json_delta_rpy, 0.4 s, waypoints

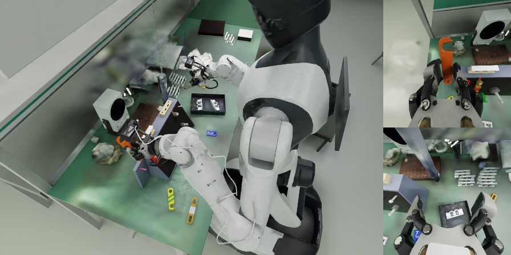R 463 -228 207, 81 16 -56, 17 -98 -3, 120. L 433 328 316, 87 10 -48, 9 -99 -6, 25. Camera 48 628 995, 26 -56 -79, -91 -41 0

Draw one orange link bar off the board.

{"left": {"position": {"x": 30.4, "y": 73.7, "z": 45.0}, "rotation": {"roll": 3.5, "pitch": 7.2, "yaw": 2.4}, "grip": 0.00}}
